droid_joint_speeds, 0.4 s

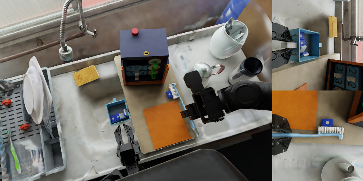R joints -49 -72 84 -125 -122 26 -59, 282 -251 64, 16 0 -99, 4 -100 1, 8. L joints -4 27 -76 -96 34 -12 68, 314 27 13, 88 0 -47, 0 -100 1, 14. Camera 151 12 874, 33 -10 -94, -29 -96 0

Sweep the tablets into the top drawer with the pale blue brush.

[0.20, 0.35, -0.20, 0.00, -0.05, -0.11, -0.35, 1.00, 0.00, 0.00, 0.00, 0.00, 0.00, 0.00, 0.00, 1.00]
